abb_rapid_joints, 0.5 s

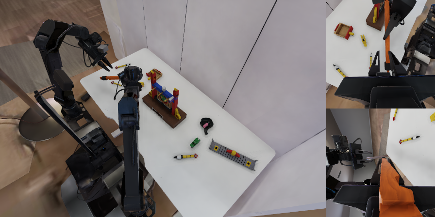R joints 54 150 -116 -11 34 74, 310 247 169, 1 94 -35, 4 -35 -94, 18. L joints 22 105 -69 54 -49 82, 290 318 202, 27 -68 -68, -88 -46 11, 27. Camera 30 -471 900, 37 43 -82, 76 -65 0
T_ROB_R: MoveAbsJ [53.6,150.2,-115.9,-10.6,34.1,74.1], vmax, fine, tool0;
T_ROB_R: g_MoveTo 17.9;
T_ROB_L: MoveAbsJ [22.5,104.9,-68.9,54.1,-48.7,82.1], vmax, fine, tool0;
T_ROB_L: g_MoveTo 27.2;

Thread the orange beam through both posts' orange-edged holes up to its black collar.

T_ROB_R: MoveAbsJ [53.6,150.2,-115.9,-10.7,34.1,74.1], vmax, fine, tool0;
T_ROB_R: g_MoveTo 0.0;
T_ROB_L: MoveAbsJ [23.1,103.1,-68.1,54.5,-49.2,82.8], vmax, fine, tool0;
T_ROB_L: g_MoveTo 26.0;
